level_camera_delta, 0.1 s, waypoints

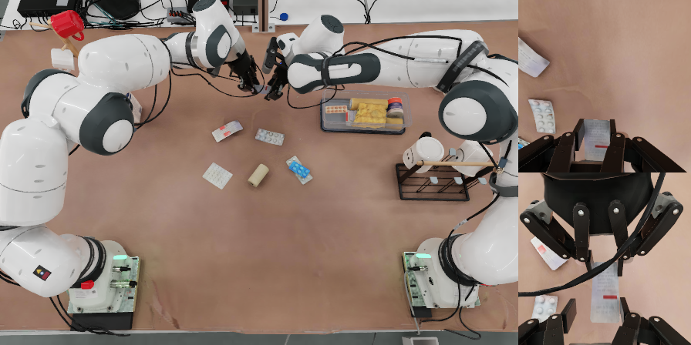R 21 928 667, -46 89 6, 19 3 98, 58. L -31 932 687, 35 93 -7, 18 0 98, 36. Camera 1038, -2 93 36, 100 2 0

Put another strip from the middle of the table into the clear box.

R499501506502503498499 L500500500500501500465
